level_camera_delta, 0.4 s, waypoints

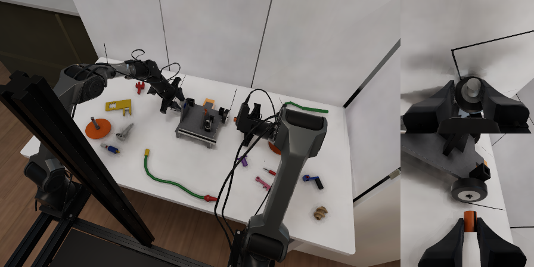R 155 761 596, -47 53 71, 27 -67 69, 20. L -81 765 683, 51 86 3, 35 -24 91, 38. Camera 799, 0 82 57, 100 0 0

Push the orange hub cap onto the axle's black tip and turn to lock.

R500500500500501500480 L503499505531500488501
